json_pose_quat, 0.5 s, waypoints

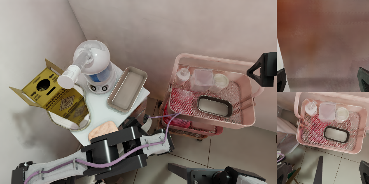R 272 -350 509, 44 2 -90, 2 -100 -1, 90. L 220 30 121, 64 62 -46, -30 -35 -89, 89. Camera 83 -38 812, 40 3 -92, 3 -100 -2
{"right": {"position": [0.272, -0.350, 0.509], "rotation": [0.008, -0.974, -0.009, -0.228], "gripper": 0.090}, "left": {"position": [0.220, 0.030, 0.121], "rotation": [0.477, -0.793, 0.315, -0.212], "gripper": 0.089}}

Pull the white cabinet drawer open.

{"left": {"position": [0.221, 0.026, 0.098], "rotation": [0.460, -0.802, 0.322, -0.206], "gripper": 0.090}}
